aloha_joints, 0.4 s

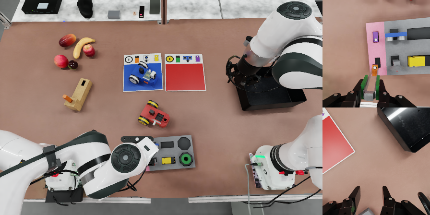R joints 75 -37 -35 -147 -23 115 89, 304 -295 294, 1 0 -100, -54 -84 0, 42. L joints -23 -37 -74 -149 -44 125 -61, -25 127 165, 1 5 -100, -2 -100 -5, 28. Camera -56 18 936, 36 1 -93, 0 -100 -2
[-0.396, -0.642, -1.292, -2.601, -0.766, 2.181, -1.065, 0.32, 1.310, -0.653, -0.614, -2.573, -0.393, 2.014, 1.558, 0.47]

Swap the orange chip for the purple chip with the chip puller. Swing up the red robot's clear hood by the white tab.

[-0.307, -0.581, -1.402, -2.629, -0.823, 2.296, -1.086, 0.21, 1.310, -0.653, -0.614, -2.573, -0.393, 2.014, 1.558, 0.46]
